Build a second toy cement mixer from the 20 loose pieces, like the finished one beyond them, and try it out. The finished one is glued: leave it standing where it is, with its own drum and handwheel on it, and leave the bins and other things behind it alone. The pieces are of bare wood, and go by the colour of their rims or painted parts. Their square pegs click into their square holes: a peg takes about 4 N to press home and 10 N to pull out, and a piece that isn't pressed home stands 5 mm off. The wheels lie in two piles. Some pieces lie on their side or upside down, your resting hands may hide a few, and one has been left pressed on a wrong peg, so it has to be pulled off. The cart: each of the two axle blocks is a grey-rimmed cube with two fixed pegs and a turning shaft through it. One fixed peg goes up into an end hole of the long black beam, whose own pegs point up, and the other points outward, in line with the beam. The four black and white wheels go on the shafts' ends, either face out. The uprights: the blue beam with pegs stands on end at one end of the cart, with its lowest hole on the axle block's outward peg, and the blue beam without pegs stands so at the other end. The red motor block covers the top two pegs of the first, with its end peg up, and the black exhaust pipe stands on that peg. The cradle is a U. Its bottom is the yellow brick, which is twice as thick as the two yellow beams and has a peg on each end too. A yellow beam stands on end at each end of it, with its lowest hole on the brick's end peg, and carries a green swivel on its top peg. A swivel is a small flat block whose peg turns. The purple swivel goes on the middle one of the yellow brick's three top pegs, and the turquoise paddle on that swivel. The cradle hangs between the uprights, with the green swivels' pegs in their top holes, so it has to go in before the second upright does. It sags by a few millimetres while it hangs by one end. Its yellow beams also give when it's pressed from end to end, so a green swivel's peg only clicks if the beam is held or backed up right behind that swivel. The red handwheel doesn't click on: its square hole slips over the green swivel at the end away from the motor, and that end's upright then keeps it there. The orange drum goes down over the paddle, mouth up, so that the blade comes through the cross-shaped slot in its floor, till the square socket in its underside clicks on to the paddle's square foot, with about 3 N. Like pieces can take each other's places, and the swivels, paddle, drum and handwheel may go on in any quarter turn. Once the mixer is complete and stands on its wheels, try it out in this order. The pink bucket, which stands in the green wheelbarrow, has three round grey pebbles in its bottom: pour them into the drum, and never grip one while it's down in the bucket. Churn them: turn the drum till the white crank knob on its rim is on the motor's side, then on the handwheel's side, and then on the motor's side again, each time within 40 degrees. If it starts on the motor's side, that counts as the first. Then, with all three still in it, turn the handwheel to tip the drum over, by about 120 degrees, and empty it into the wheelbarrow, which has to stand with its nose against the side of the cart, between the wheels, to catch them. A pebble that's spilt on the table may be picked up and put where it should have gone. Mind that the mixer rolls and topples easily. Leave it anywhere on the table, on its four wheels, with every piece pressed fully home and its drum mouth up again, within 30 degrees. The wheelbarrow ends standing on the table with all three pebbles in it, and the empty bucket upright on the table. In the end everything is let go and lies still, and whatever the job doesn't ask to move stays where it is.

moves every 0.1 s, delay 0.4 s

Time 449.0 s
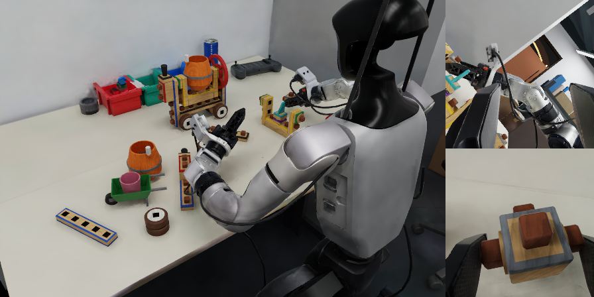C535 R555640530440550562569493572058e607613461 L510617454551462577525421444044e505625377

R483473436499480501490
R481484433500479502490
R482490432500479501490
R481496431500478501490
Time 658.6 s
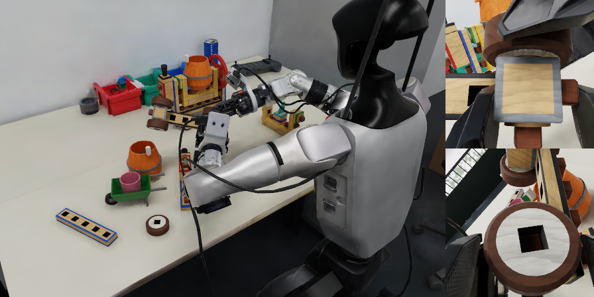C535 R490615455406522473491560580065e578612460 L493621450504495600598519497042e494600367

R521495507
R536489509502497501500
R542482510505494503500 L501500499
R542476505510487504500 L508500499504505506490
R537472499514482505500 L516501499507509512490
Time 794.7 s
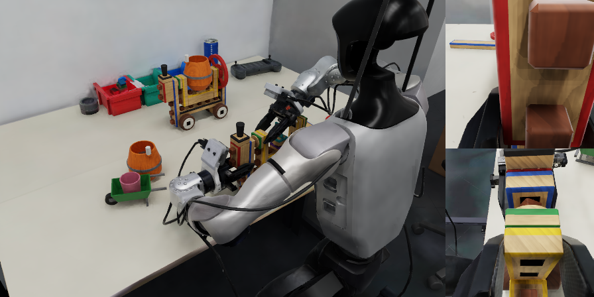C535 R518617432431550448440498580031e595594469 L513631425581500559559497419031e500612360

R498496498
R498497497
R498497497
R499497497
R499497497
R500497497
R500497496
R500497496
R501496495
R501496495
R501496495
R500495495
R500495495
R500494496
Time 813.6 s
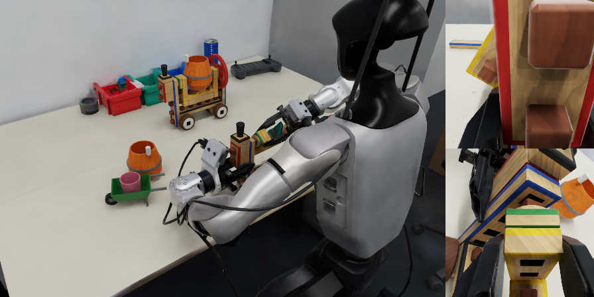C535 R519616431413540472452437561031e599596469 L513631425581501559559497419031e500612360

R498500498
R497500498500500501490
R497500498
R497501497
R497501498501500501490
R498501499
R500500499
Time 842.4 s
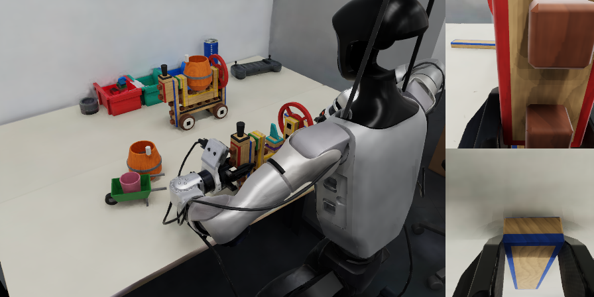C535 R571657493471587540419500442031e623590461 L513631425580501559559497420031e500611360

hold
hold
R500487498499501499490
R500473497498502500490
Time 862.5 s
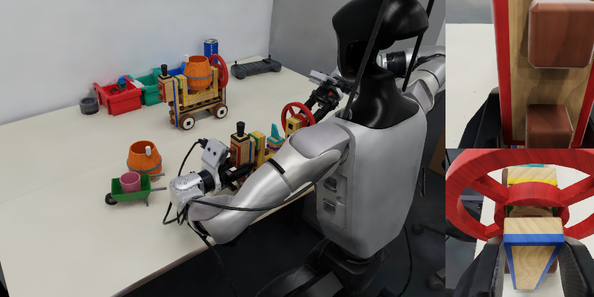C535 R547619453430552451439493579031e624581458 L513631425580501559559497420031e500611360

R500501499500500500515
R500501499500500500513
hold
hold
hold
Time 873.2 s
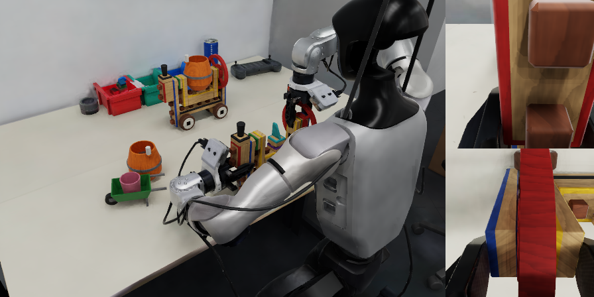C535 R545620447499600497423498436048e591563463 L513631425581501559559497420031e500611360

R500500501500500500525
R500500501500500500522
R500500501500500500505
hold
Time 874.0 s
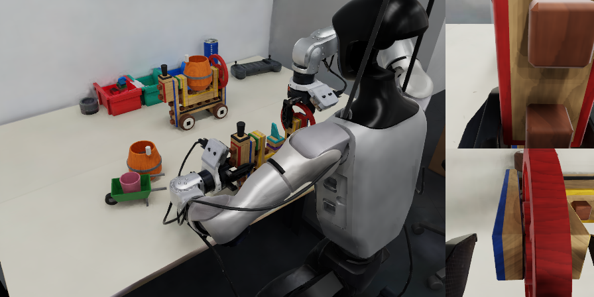C535 R545620447499600497423497436071e591562463 L513631425581501559559497420031e500611360

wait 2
R500487500
R500474500
R500460498498502500500
R500456497495504501500
R504464499486512502500
R507473501479520504500e520496497
R509482502474525505500e524501499
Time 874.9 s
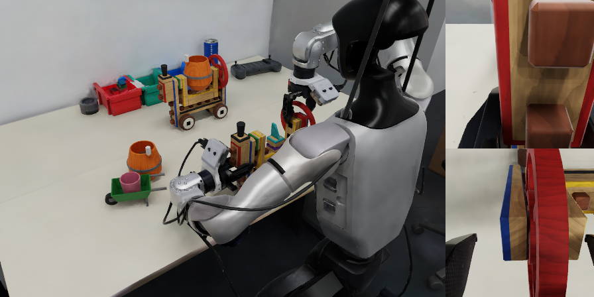C535 R546615448500600498423499436071e592561462 L513631425581501559559497420031e500611360

R510488503473526504500
R509494503471526504500
R508496503472526504500
R508497503472526504500
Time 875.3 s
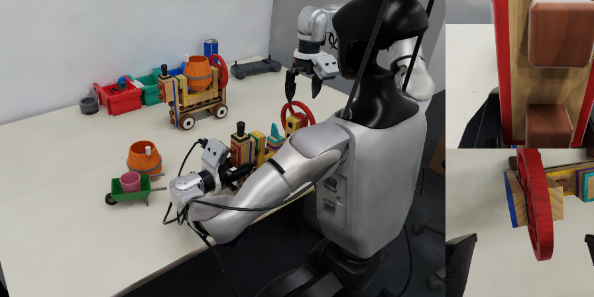C535 R547602449494598480412485455071e598560461 L513631425581501559559497420031e500611360

R507497503472526504500
R506497503472526504500
R506497503472526504500
R506504503473526505500
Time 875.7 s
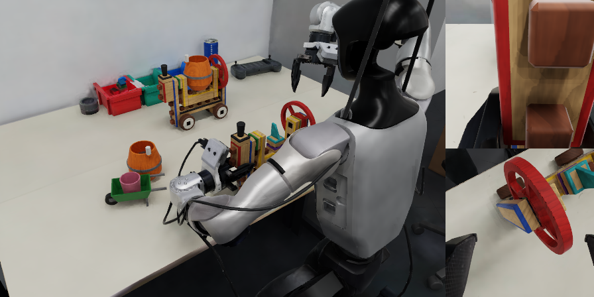C535 R550600453478586454404472493071e607563461 L513631425581501559559497420031e500611360

R506510503472526505500
R506530503474524504500
R505545503475523504500
R504559502480519505460
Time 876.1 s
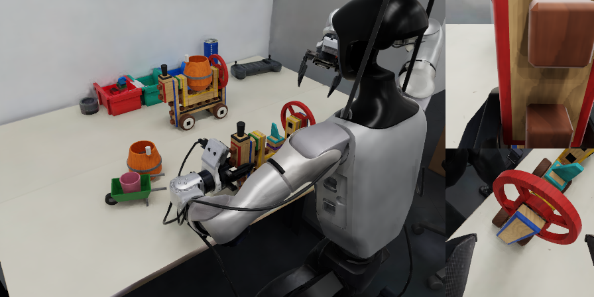C535 R553599456459570441409471529071e614568460 L513631425581501559559497420031e500611360

R502562502485515505460
R501564504489512505460
R500563506490512505473
R499555507492512505479
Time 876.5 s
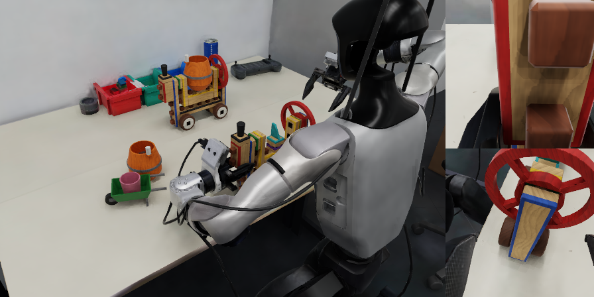C535 R556615459436547439426485566059e619576460 L513631425581501559559497420031e500611360

R497546507494511505489
R489526502498508504500
R481510496500505504500
R486500496501502502500e500502500
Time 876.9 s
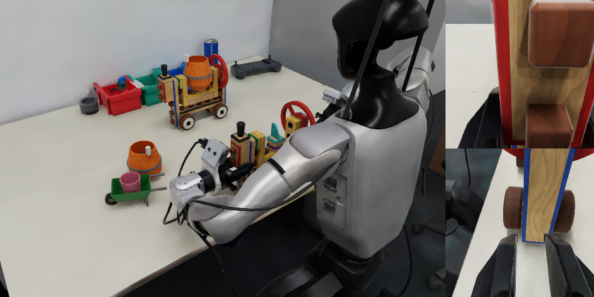C535 R558637459429538440434494575014e614586465 L513631425581501559559497420031e500611360

R495501493e503502499
R498500498
R498499499
hold
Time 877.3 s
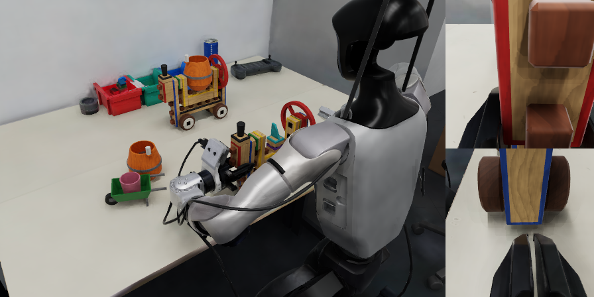C535 R554646460423533446441494580004e610596466 L513631425581501559559497420031e500611360

hold
hold
R495501495
R491502492
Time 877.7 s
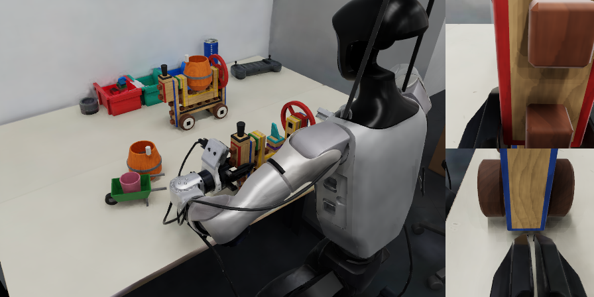C535 R554646459423533445441494580004e610597466 L513631425581501559559497420031e500611360

R488502489
R488502489
R490502490
R491502491
R492501492
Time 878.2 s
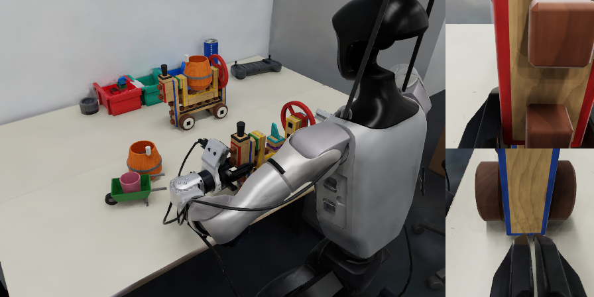C535 R551647458422533446441494581004e610597466 L513631425581501559559497420031e500611360

R491500490
R493499491
R495499493
R496498494
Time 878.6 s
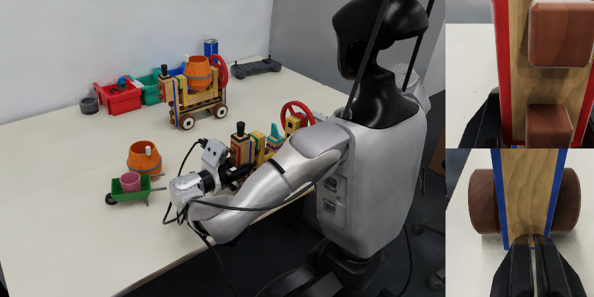C535 R548648456422534447442494581004e609597467 L513631425581501559559497420031e500611360

R496498494
R496498494
R496498494
R497498494
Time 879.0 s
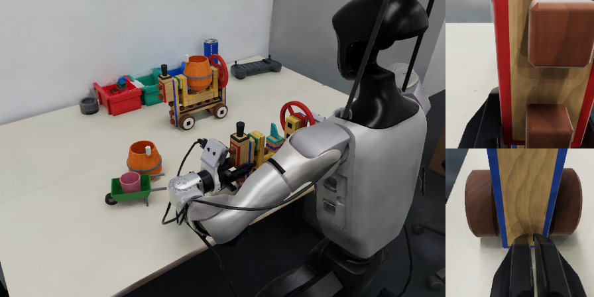C535 R548648455422534447442494581004e608597467 L513631425580501559559497420031e500611360

R497498494
R503498499
R510498504
R516498509
R518498515
R511497511
R504497506
R500498502
R500498502
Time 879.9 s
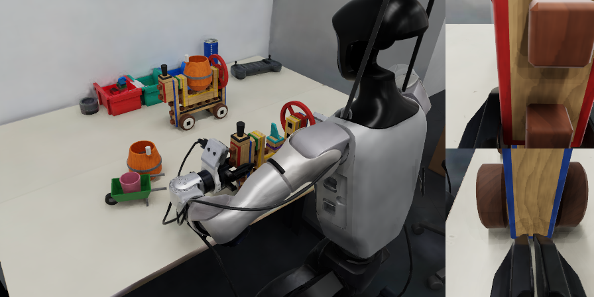C535 R551648456423533445441495580004e609597467 L513631425580501559559497420031e500611360

R500498501
hold
hold
hold
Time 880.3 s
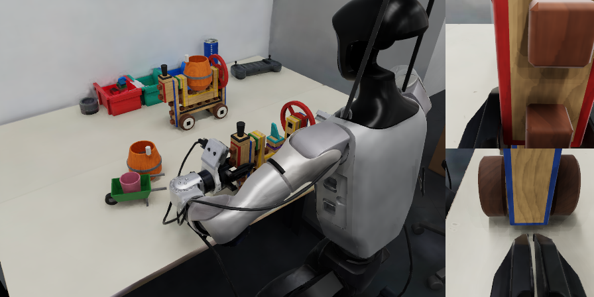C535 R553648458423533445441495580004e610598466 L513631425580501559559497420031e500611360

hold
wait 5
L500500500500500500515
L500500500500500500515
L500500500500500500514
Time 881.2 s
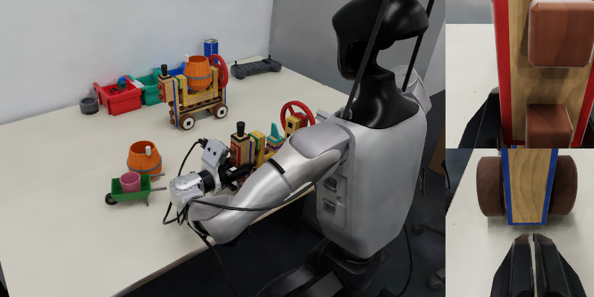C535 R553647459423533446441494581004e610598466 L513631425580501559559497420031e500611360

hold
hold
hold
hold
hold
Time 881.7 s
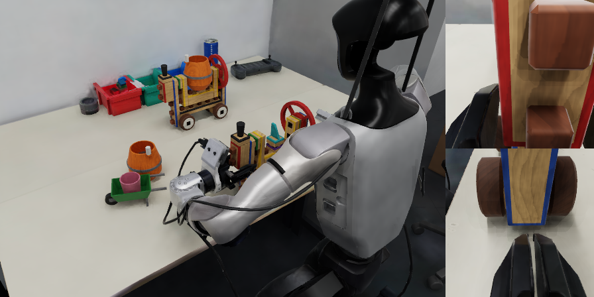C535 R553647459423533446441494581004e610598466 L513631425580501560560497420045e500611360

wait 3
R507500505 L490501493500498500500
R514499510 L481501486500496500500
R513499510 L469501481500486499500
R507499508 L462500479500478500500
R502499504 L458498485498470501500
R501500503 L455494494497466502500
L452491508492466503511
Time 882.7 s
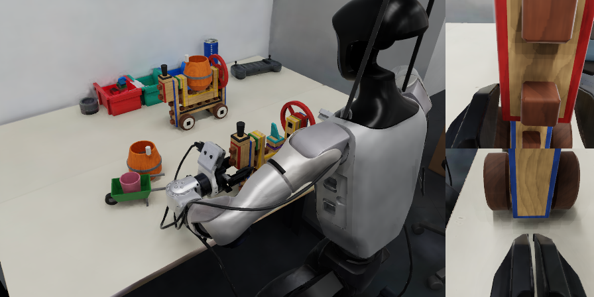C535 R556647460423533445441495580004e611598466 L509632421577500564564496423045e501610357

L449490518488466503511
L447491523483467502514
L448493522482467501509
L448494522481467500513
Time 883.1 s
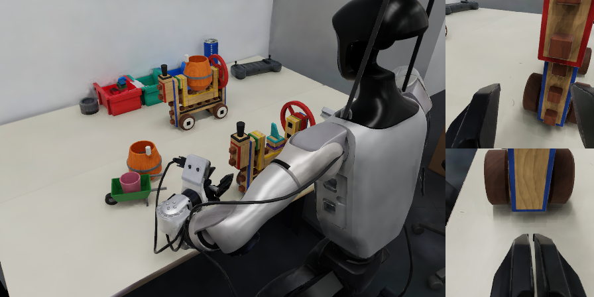C535 R557647461423532445441495580004e612598466 L495632416548506587587493452049e502603351

L448495520481466500509
L448496519482467500512
L449498517481467500508
L456501512483472500509
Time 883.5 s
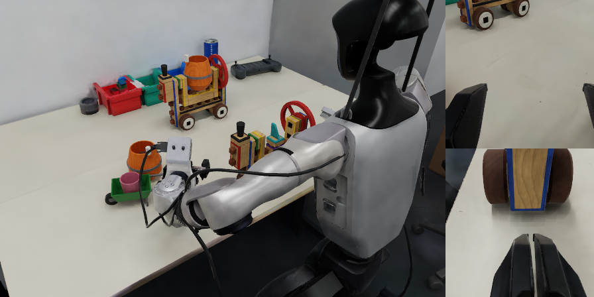C535 R557647461423532445441495580004e612598466 L480628423516524596599491485064e500593351

L464506506483476499505
L478510498488485499500
L487508494492492499500
L493505493496497500500
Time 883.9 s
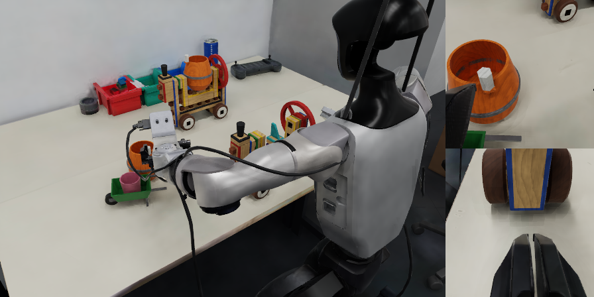C535 R557647462423532446441494581004e612598466 L463623433477542588596494528079e498588356

L495500497
L496497498
L496497499
L497497499
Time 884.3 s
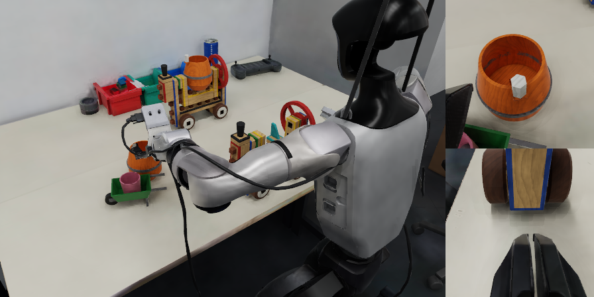C535 R557647462423532446441494581004e612598466 L458626433468552579592496540081e496590359

L496497499
L496497499
L496497499
L496497499
L496497499
L497497499
L497497499
L497497499
L496497499
L496497499
L497497499
L497497499
L497497499
L497497499
L497497499
L497497499
L497497499
L497497499
L490503506500504500500
L484510512500509500500
L480519515498512500500
L480526511495512500500
L483525511495509500500
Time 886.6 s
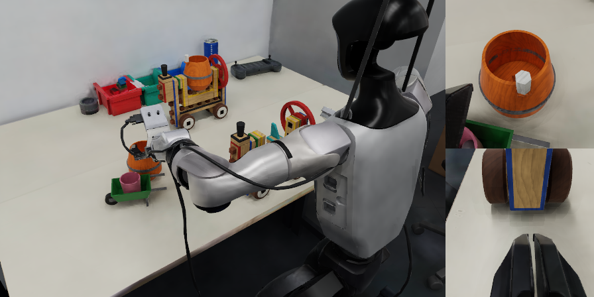C535 R557647461423532446441494581004e612598466 L458625433468552579592496539081e496591360

L485523510496507500500
L491520511497504500500
L494517511498502501500
L498511507
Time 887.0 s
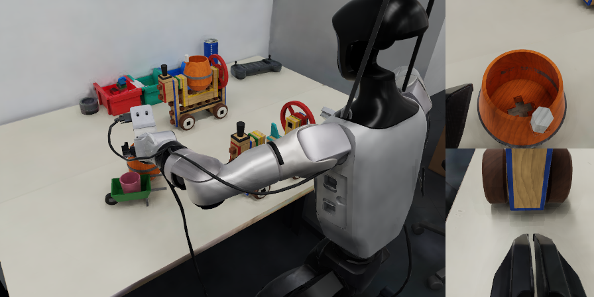C535 R557647461423532446441494581004e612598466 L451629440479551584596494527081e493598368

L500505504
L501501503
L502501503
L503501503
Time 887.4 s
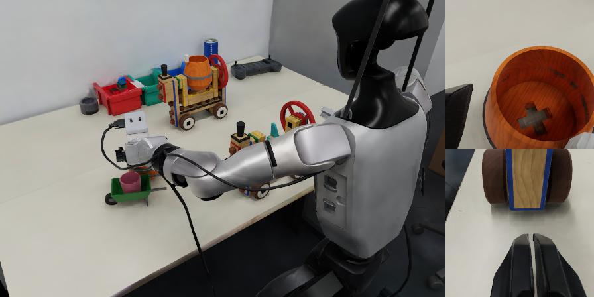C535 R557647461423532446441494581004e612598466 L448635443483553583597494524081e492601376

L503501503
L503501503
L503500503
L503501503
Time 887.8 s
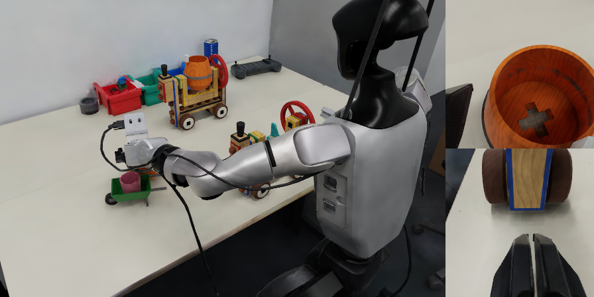C535 R557647461423532446441494581004e612598466 L447636443482552583597495524081e492602377

L503501503
L503501503
L503501503
L503501503
L503500503
L502499503
L501499502
L501499502
hold
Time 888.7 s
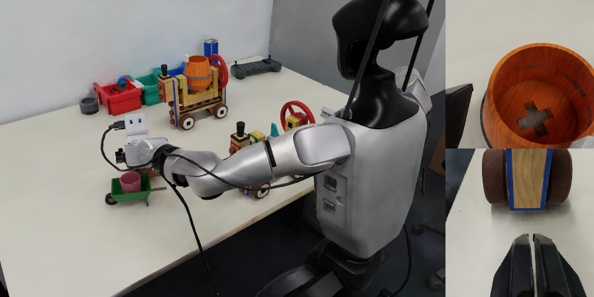C535 R557647461423532446441494581004e612598466 L447636443483553583597495523081e492602378

hold
L501500501500500500460
L501500501500500500460
L501500500500500499460
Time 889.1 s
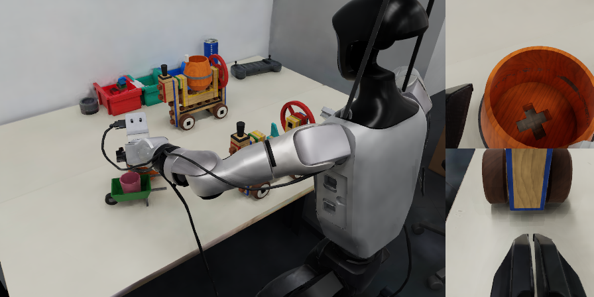C535 R557647461423532446441494581004e612598466 L448636444483553583597496523081e492602378

L500500500500500499460
L500500500500500499460
hold
hold
